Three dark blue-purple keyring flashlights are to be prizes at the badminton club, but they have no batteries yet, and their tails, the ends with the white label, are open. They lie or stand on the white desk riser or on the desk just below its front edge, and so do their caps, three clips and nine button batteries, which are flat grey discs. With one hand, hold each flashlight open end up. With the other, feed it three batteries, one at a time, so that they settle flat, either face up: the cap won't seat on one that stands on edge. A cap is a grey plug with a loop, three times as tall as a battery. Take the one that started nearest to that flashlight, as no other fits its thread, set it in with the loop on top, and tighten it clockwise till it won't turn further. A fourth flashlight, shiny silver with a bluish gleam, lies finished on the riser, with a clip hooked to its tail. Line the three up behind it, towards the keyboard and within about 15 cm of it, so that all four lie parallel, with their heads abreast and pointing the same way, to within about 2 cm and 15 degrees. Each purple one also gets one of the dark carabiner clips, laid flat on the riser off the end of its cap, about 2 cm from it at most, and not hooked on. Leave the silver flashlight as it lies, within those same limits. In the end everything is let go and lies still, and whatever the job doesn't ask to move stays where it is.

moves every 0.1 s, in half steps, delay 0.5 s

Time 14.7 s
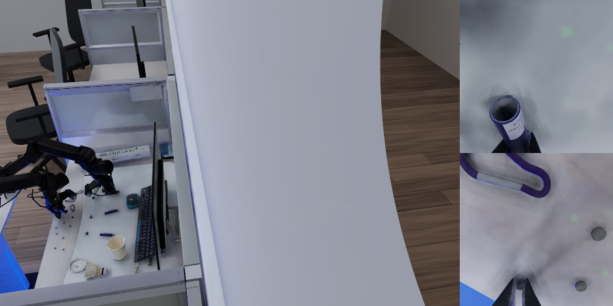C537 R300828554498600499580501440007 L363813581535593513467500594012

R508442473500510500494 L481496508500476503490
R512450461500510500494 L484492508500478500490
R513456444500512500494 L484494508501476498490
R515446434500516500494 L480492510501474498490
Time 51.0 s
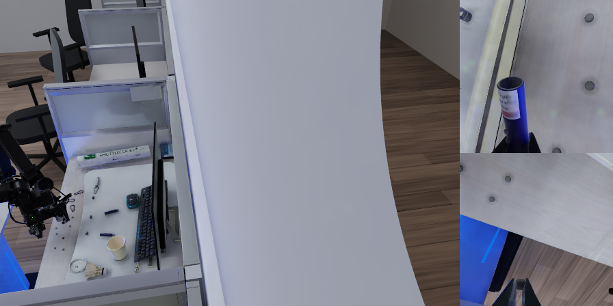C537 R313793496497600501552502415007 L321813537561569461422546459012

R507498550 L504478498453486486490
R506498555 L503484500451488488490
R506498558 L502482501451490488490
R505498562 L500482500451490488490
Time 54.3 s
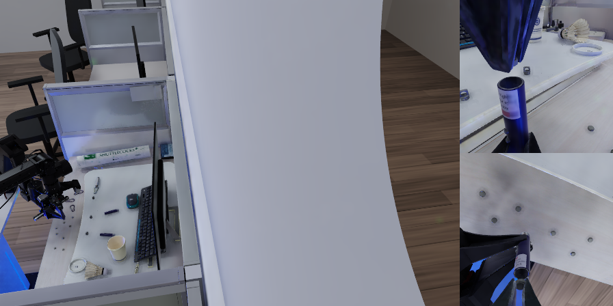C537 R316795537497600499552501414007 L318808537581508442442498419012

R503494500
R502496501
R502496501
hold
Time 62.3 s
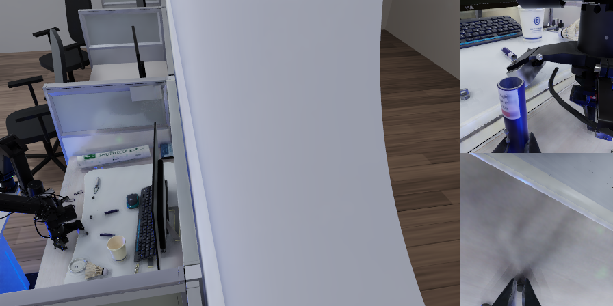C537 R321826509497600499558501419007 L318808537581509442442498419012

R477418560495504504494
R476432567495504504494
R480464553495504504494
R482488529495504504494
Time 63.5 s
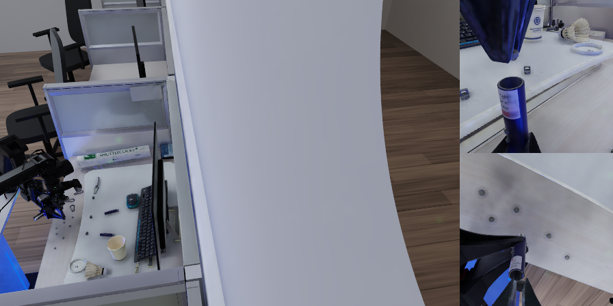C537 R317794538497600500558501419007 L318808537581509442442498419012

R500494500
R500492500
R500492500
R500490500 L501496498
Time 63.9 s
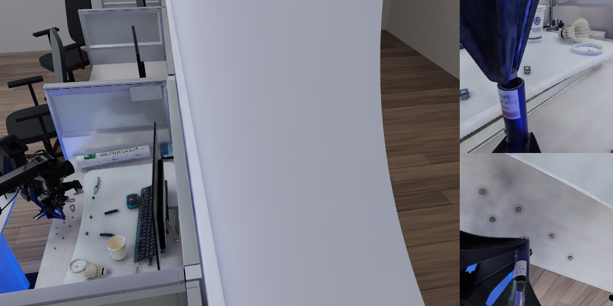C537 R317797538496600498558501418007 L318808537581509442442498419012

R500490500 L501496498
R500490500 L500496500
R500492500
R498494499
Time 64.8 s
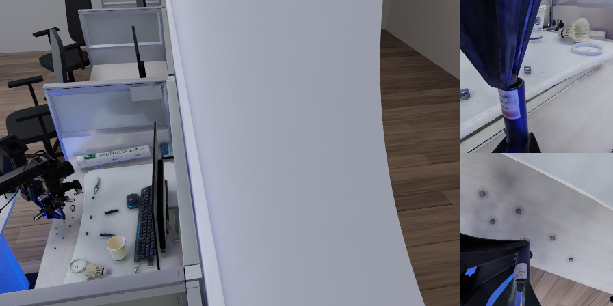C537 R317796538497600499557501418007 L318808537581508442442498418012

hold
hold
R501500498500500500515
R500500500500500500515
R502500501500500500510
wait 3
R500490500
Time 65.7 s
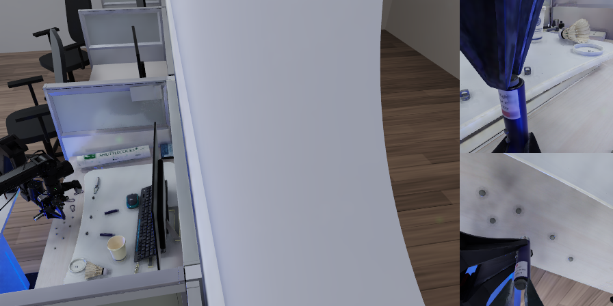C537 R317796538497600499557501418019 L318808537581508442442498418012

R501478498
R493484472498498499500
R487498445
R492520441501496498500
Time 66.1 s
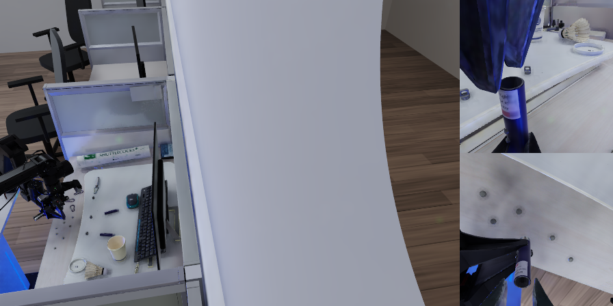C537 R317796538497600499557501418020 L318808537581508442442498418012

R500536447504494498500
R502544461504494498500
R499550469502494497500
R499556472504494498500
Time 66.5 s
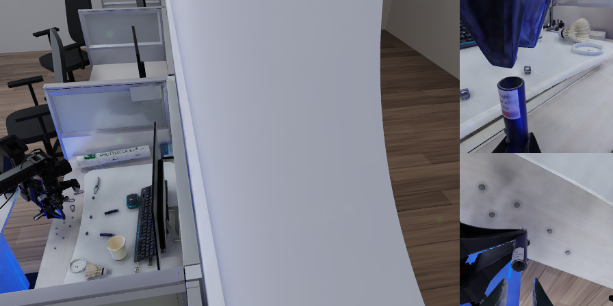C537 R314793533496600497558500418020 L318808537581508442442498418012

R501558473504494498500
R502558471504494498500
R500560470504494498500
R499554474504494498500
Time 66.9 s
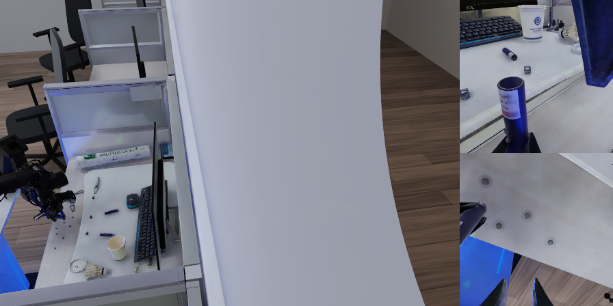C537 R313801522497600498559500419020 L318808537581508442442498418012

R500548477504494498500
R502538481504494498500
R499532484
R499518494
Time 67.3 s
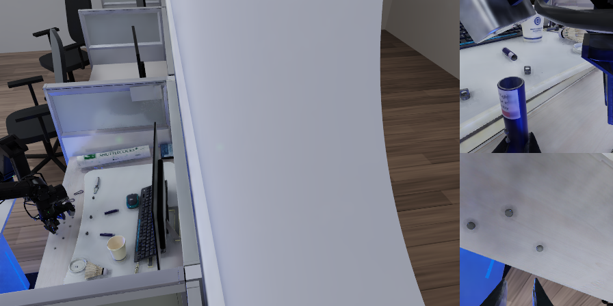C537 R312813515496600497561500421020 L318808537581508442442498418012

R502516501
R502520504
R499522502
R499522502
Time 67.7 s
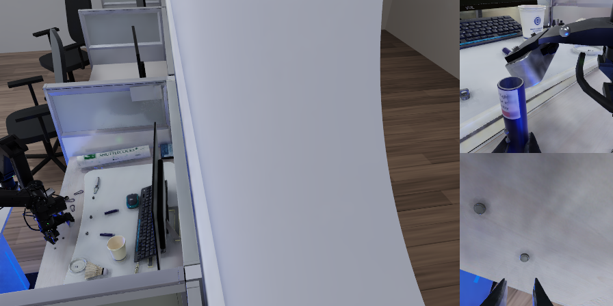C537 R311821510497600498563500422020 L318808537581508442442498418012

R499522502
R499522502
R499518502
R499516502
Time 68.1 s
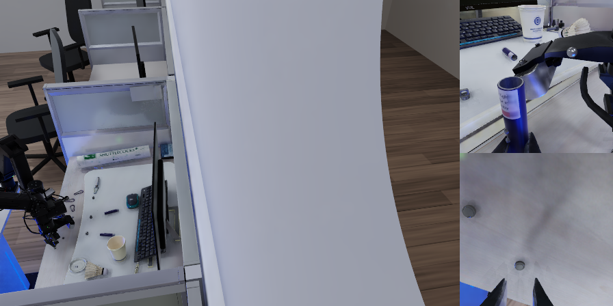C537 R312824510498600499563500423020 L318808537581508442442498418012

R499514502
R497512500
R497508500
R497506500
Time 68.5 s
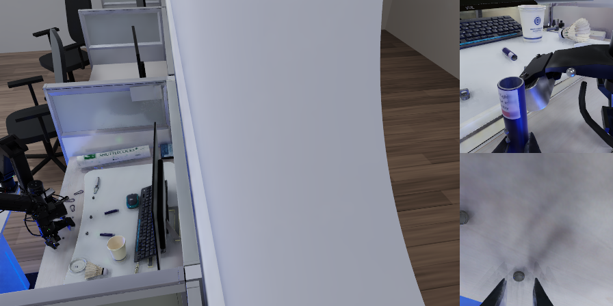C537 R312827510498600499563500423020 L318808537581508442442498418012

R497506500
R497506500
R499504502
hold
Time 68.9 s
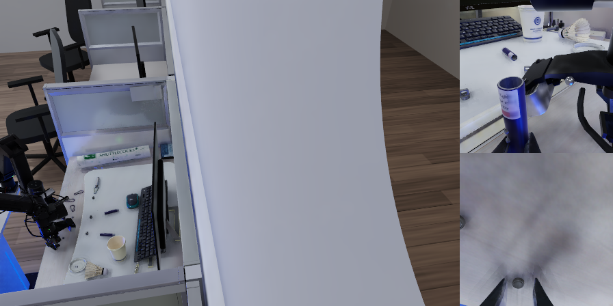C537 R312828510498600499563500423020 L318808537581508442442498418012

hold
R499502502500500500480
R499502502500500500480
R500502500500500500492
R500502497498500499494
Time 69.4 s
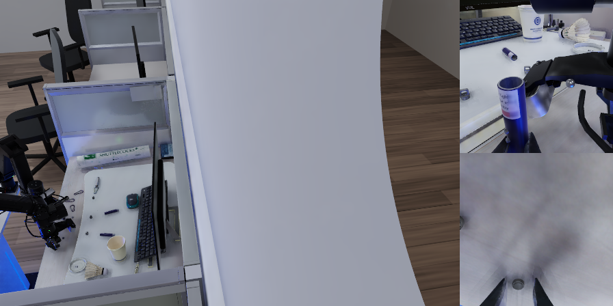C537 R312828510498600499564501423020 L318808537581508442442498418012

R498502499498500499494
R500502500498500499494
R501490498
R500478500
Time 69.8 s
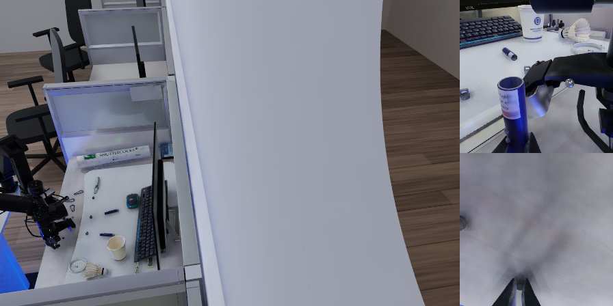C537 R312828510497600500564501423007 L318808537581508442442498418012

R501448506
R502422514
R504400534
R505394546
R504394551
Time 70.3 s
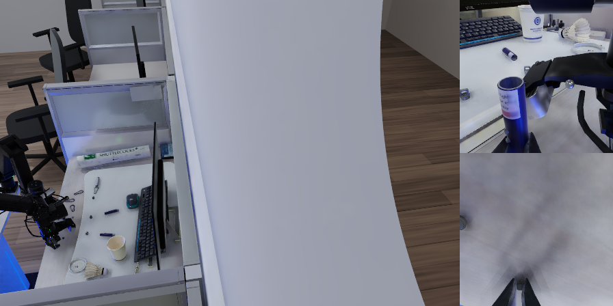C537 R311828510497600499564501423007 L318808537581509442442498418012

R501400548
R502416557
R503430565
R501464548
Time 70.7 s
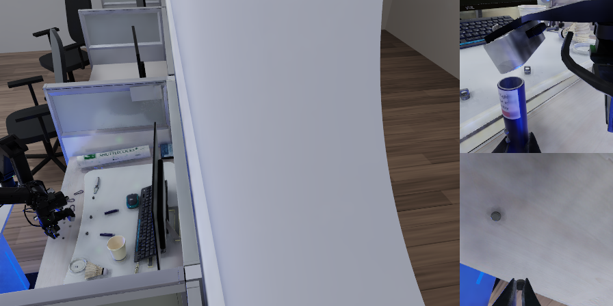C537 R314811517499600501565501424007 L318808537581509442442498418012

R496486525
R499494514
R501492516
R500492513
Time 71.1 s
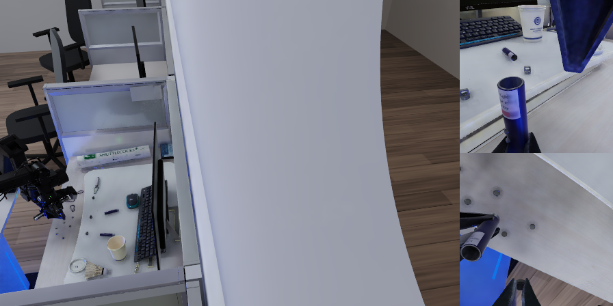C537 R316795531499600501565501424007 L318808537581509442442498418012

R499498504
R498504499
R500506497
R501502498
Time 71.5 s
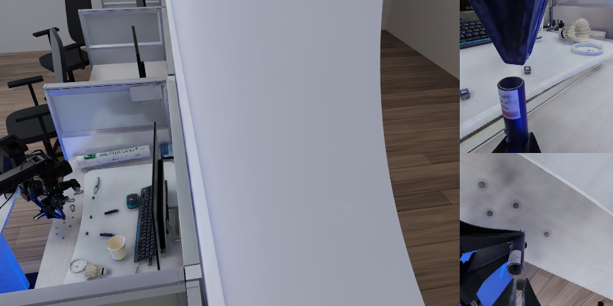C537 R317794537497600499564501423007 L318808537581509442442498418012

R500496500
R501490498 L501496498
R501490498 L503494500
R500490500 L501494498
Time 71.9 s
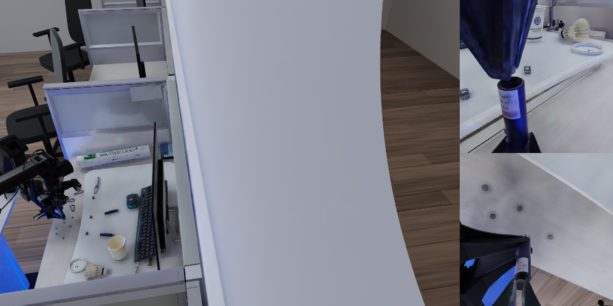C537 R316796538496600497564501423007 L318808537581509442442498418012

R501488498 L501494498
R501488498 L503494500
R501490498 L501496498
R500492500 L500498500
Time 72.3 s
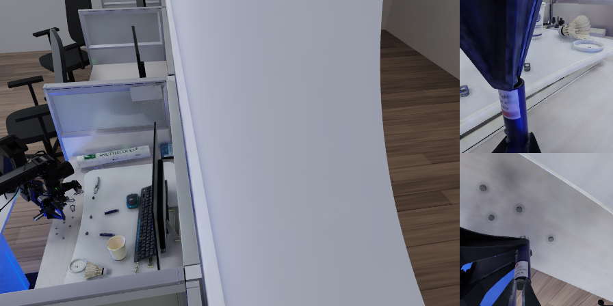C537 R316797537496600498564501423007 L318809537581510442442498419012

R500494500
hold
hold
hold
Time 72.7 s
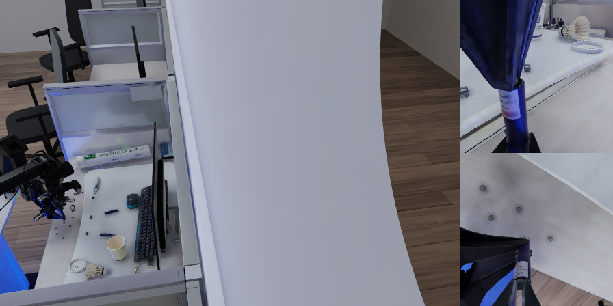C537 R316796537497600498564500423007 L318808537581509442442498419012

hold
R500496497
R500496497
R500496497
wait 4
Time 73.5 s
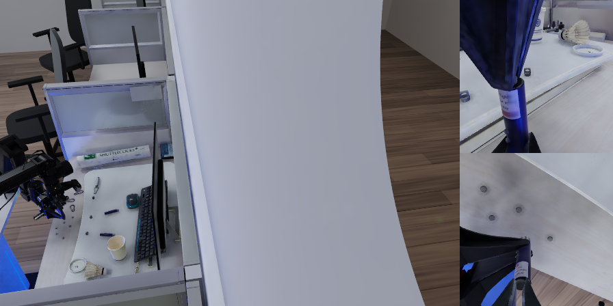C537 R316796537498600498564500423007 L318807537581508442442498418012

R500498500500500500515
R500498500500500500515
R500500500500500500510
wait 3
R500490500
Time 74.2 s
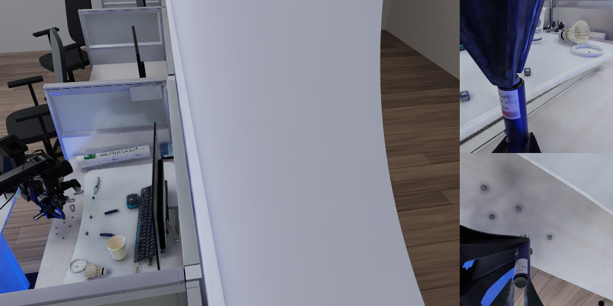C537 R316795537498600498564500423019 L318808537581508442442498419012

R500478500
R514482521506488495495
R526496542513476490495
R533510558515466487500
R539512568515462484500
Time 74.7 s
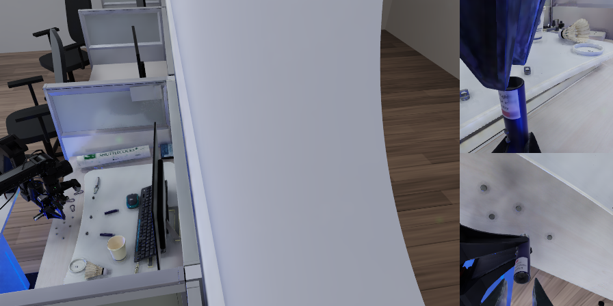C537 R316794537498600499564500423020 L318808537581508442442498419012

R539520568513460483500
R536528565513460483500
R540528566513460480500
R540526569514462478500
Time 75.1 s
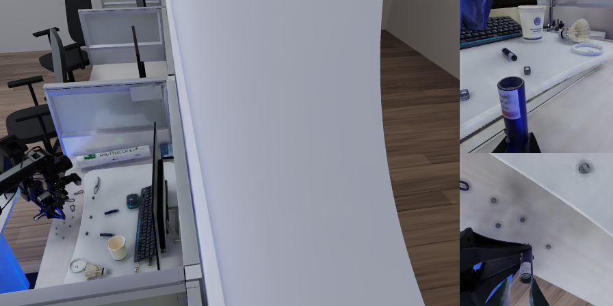C537 R321791543504600506572501431016 L318808537581508442442498419012

R537528566511464479500
R534524561511466479500
R525520547508474483500
R521518539505480486500
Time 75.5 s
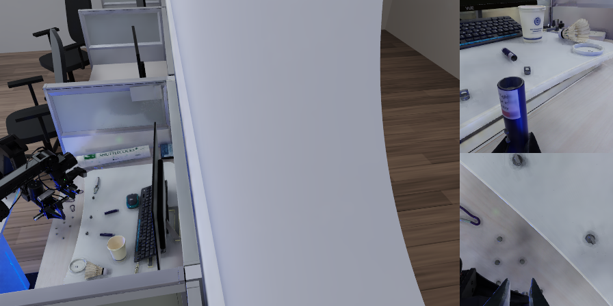C537 R328795555513598517587497450016 L318808537581508442442498419012

R517522533504482488500
R515522529503484490500
R515516527504486491500
R511512521503490492500
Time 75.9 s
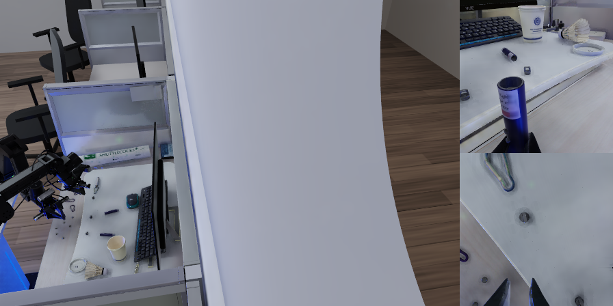C537 R334799564520594526594489467016 L318808537581508442442498419012

R509514517504492495500
R506518515501492496500
R506520515501490496500
R506520515502490494500
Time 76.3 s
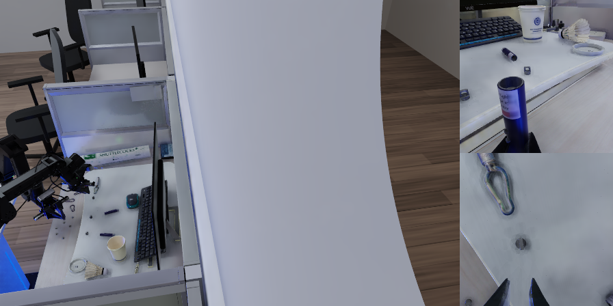C537 R336802568523593529596484476016 L318808537581508442442498419012

R505516514502494497500
R503502512
R504494511
R501502508
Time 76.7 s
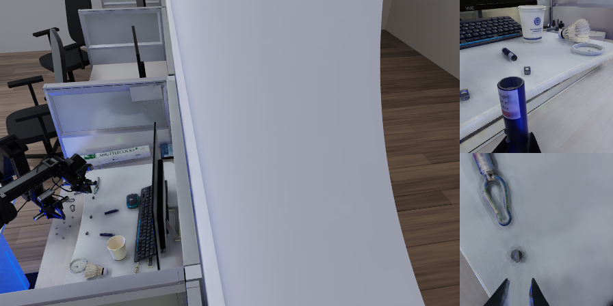C537 R338804570525592531596481480016 L318808537581508442442498419012

R500502507
R500504507
R500504507
R499504504
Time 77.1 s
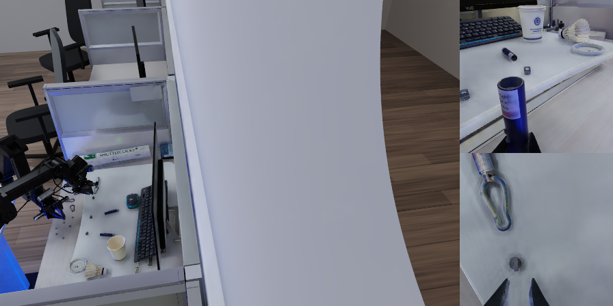C537 R338806571525592531596480482016 L318808537581508442442498419012

hold
hold
hold
hold
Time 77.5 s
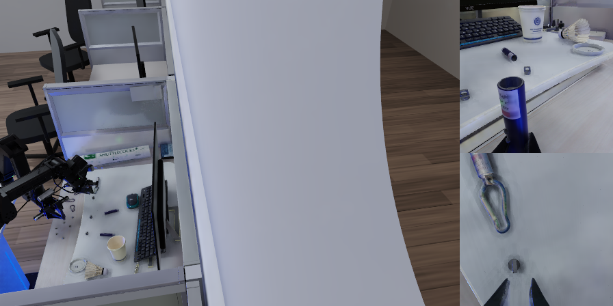C537 R338805571525591532596479482016 L318808537581508442442498419012

R500508503498498499500
R500516503497498500500
R500518503
R502516501496498502500
R502514501
R496518495
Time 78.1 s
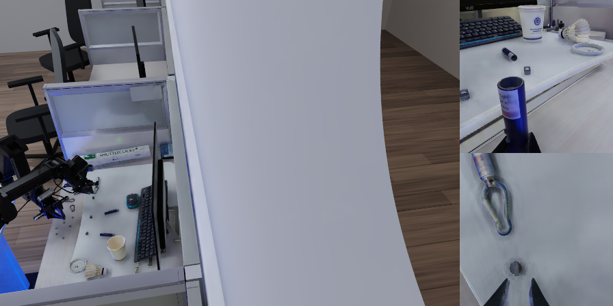C537 R338806572525591532596480483016 L318808537581508442442498419012

R496512495
R501500498
R503490502
R503490500
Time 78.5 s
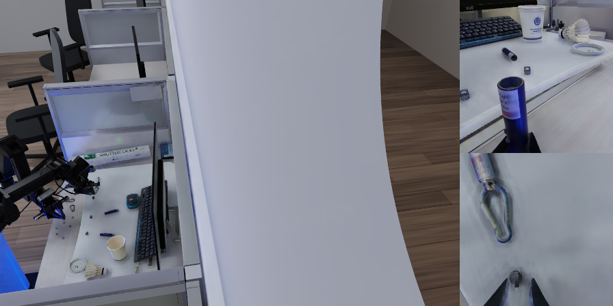C537 R339809573524592532597480485016 L318808537581508442442498419012

R501490498
R501488498
R501488498
R501488498
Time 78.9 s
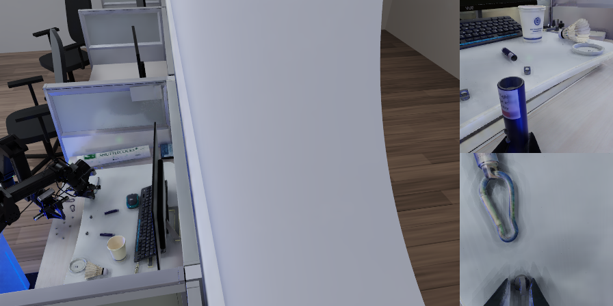C537 R338813572523593530597481485016 L318808537581508442442498419012

R501488498
R500490497
R500494497
hold
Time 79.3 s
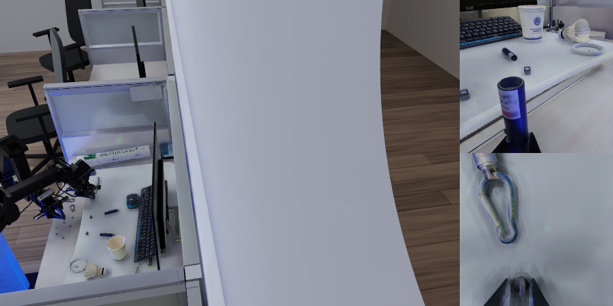C537 R338813572523592530597481485016 L318808537581508442442498419012

hold
hold
R500506500
R500506500
R502504501
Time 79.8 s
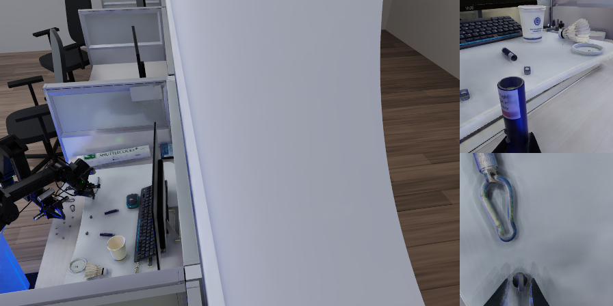C537 R338812572524592531597480485016 L318808537581508442442498419012

hold
R502498501501500498484
R502498501501500498484
R502498501501500498493
R500502500500500500493
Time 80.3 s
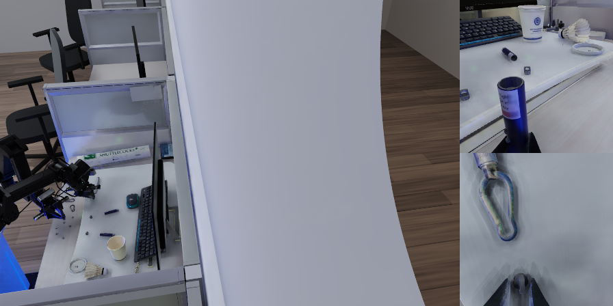C537 R338813572523592530597481485016 L318808537581508442442498419012

R500500500500500500493
R500486500 L498508499
R500474500 L498518499499500502490
R502472474501506506493 L498512499
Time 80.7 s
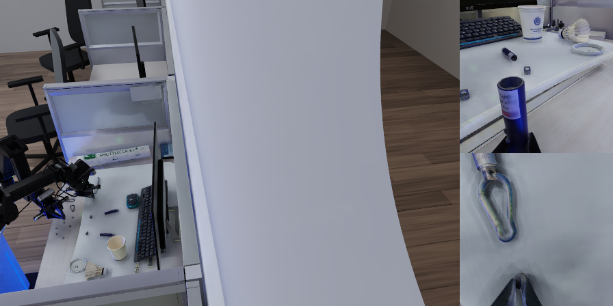C537 R338813572524592531597480485008 L318808537581508442442498419012

R500484444499512512493
R503488427500516513493 L501492498
R512484429503516510493 L501492498
R511494430504516511493 L501494498
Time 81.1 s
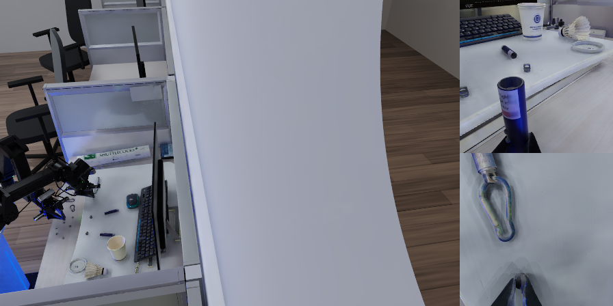C537 R339808573525591533596479484008 L318811537581510442442498419012

R503502457504510508493 L498496499
R504500455502510507493
R503500444503510510493
R505500428503514512493
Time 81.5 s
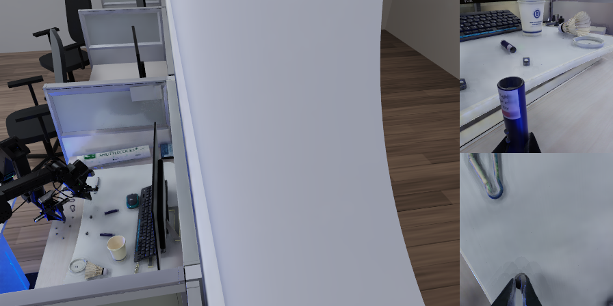C537 R339806560521593530596486477008 L318811537581510442442498419012

R508500450502512507493
R505500454502510507493
R499502449503510510493
R503502437501512511493
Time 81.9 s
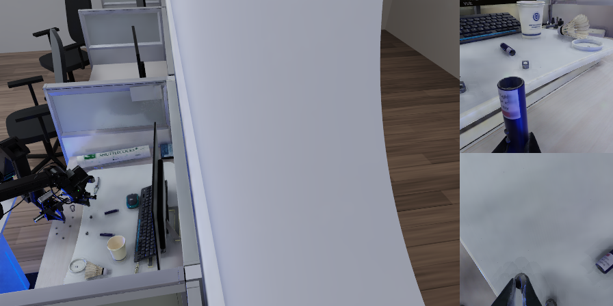C537 R339806549517594529595492471008 L318810537581509442442498419012

R506500456501510506493
R499512472501506506493
R494520478501506508493
R498520476501506508493
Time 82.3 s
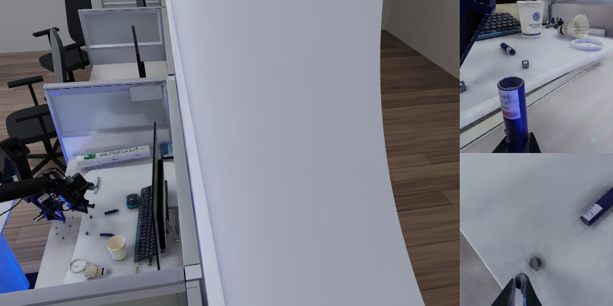C537 R341806538514595529593497463008 L318810537581509442442498419012

R501512483500506503493
R498512496
R498516503
R499518502
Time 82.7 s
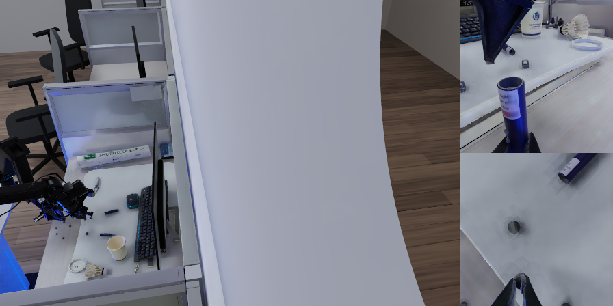C537 R342807531512595528591500458008 L318810537581509442442498419012

R499516502
R497516500
R497516500
R497514500
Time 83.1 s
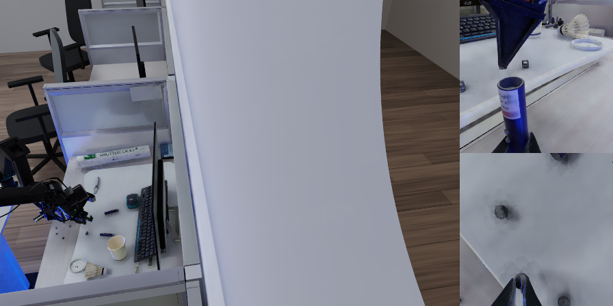C537 R342809528513595528590501456008 L318810537581509442442498419012

R497510500
R497510500
R497508500499500504514
R497508500500500503510
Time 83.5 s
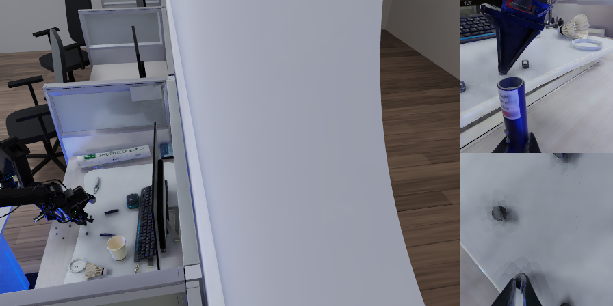C537 R342811528513595528590501456008 L318810537581509442442498419012

R496508499500500503506
R496508499
R500504500
hold
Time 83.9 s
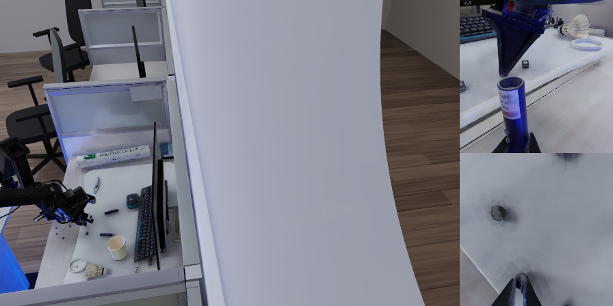C537 R342811528513595528590501456010 L318810537581509442442498419012

R500502500488500506500
R500500500476500512500
R495502496468500516500
R489506491465500519500
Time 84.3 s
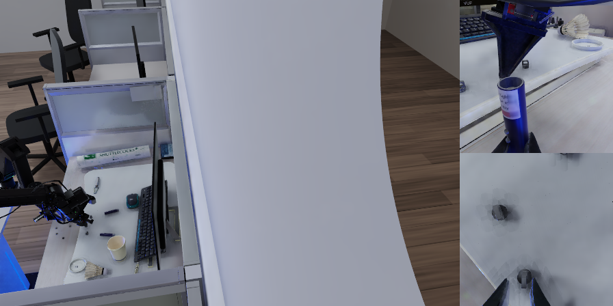C537 R342812528512595529590502456017 L318810537581509442442498419012

R490504487464502518500
R490502487464502518500
R488502486476500512500
R483504482486500509500
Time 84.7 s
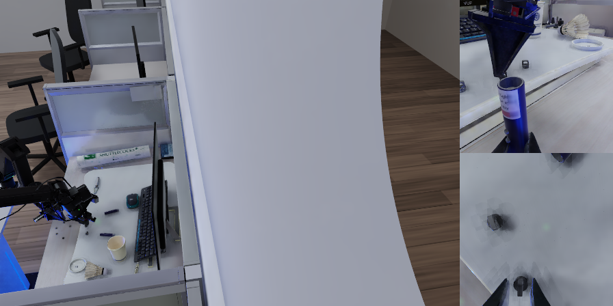C537 R343812530507598519590502456017 L318810537581509442442498419012

R494496488493500502500
R499498492
R498500493
R499500494
